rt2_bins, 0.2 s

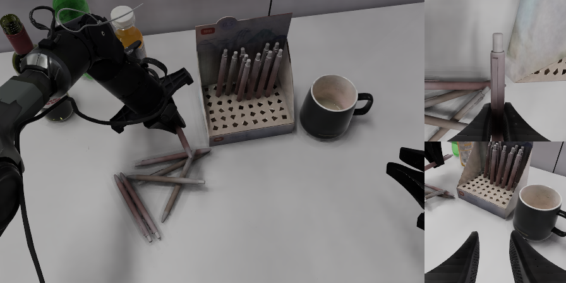R 244 -259 169, 74 57 -36, 61 -79 -1, 25. L 401 48 96, -6 -46 -88, 25 -86 44, 9. Camera 13 38 697, 49 -7 -87, -13 -99 0

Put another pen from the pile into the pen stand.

0 128 128 128 128 128 128 191 128 128 128 128 128 128 255
